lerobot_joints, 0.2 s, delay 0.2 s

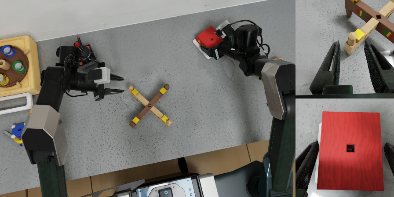R joints -4 134 -79 -19 22 -19, 554 -303 32, 69 33 -64, 44 -90 1, 88. L joints -15 142 -128 60 -58 79, 421 78 131, -12 -86 -50, -99 14 0, 32. Camera 199 27 902, 20 -4 -98, -20 -98 0
{"right_j1.pos": -3.6, "right_j2.pos": 134.1, "right_j3.pos": -78.5, "right_j4.pos": -19.2, "right_j5.pos": 22.4, "right_j6.pos": -19.4, "right_grip.pos": 99, "left_j1.pos": -15.0, "left_j2.pos": 141.9, "left_j3.pos": -127.8, "left_j4.pos": 60.2, "left_j5.pos": -58.0, "left_j6.pos": 78.6, "left_grip.pos": 36}

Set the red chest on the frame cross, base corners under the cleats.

{"right_j1.pos": -3.4, "right_j2.pos": 134.6, "right_j3.pos": -79.2, "right_j4.pos": -18.7, "right_j5.pos": 22.3, "right_j6.pos": -19.3, "right_grip.pos": 53, "left_j1.pos": -15.0, "left_j2.pos": 141.9, "left_j3.pos": -127.8, "left_j4.pos": 60.2, "left_j5.pos": -58.0, "left_j6.pos": 78.6, "left_grip.pos": 38}
